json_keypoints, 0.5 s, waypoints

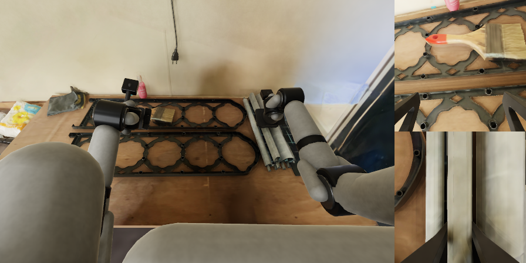R 641 -199 23, 47 4 -88, 7 -100 0, 21. L 562 288 130, 74 13 -67, -2 -98 -21, 89. Base. Camera 64 58 579, 69 1 -72, 2 -100 0
{"right": {"points": [583.6, -203.4, 128.9, 639.1, -178.7, 23.4, 641.9, -219.6, 23.3]}, "left": {"points": [473.9, 272.8, 209.6, 561.3, 235.0, 118.5, 563.0, 341.7, 141.1]}, "base": [0.0, 0.0, 0.000]}

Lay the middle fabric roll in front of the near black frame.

{"right": {"points": [584.4, -202.8, 130.0, 640.3, -183.4, 24.5, 642.4, -213.3, 24.4]}, "left": {"points": [473.9, 273.0, 209.6, 561.3, 235.0, 118.6, 563.0, 341.7, 141.1]}, "base": [-0.2, 0.0, 0.000]}
